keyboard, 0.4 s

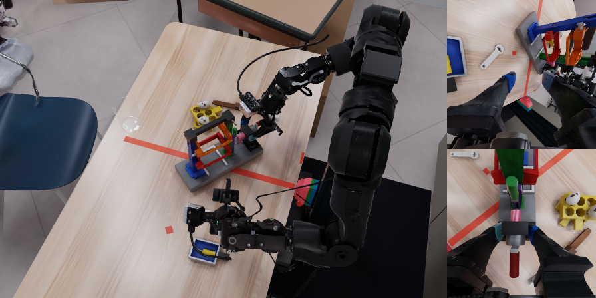R 72 1072 747, -55 77 -34, -53 0 85, 38. L -7 1019 499, -17 67 72, 9 -72 69, 45. Camera 1151, 0 84 54, 100 0 0

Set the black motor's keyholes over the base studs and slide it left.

R> d1 f8 x38 L> x1
